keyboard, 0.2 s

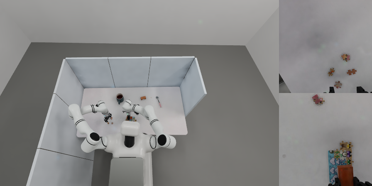R -80 1373 487, 1 100 0, -8 0 -100, 28. L -284 1327 454, 0 100 0, 50 0 87, 49. Camera 1430, 2 87 50, 100 -2 0

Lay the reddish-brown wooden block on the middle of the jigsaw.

R> w1 x6
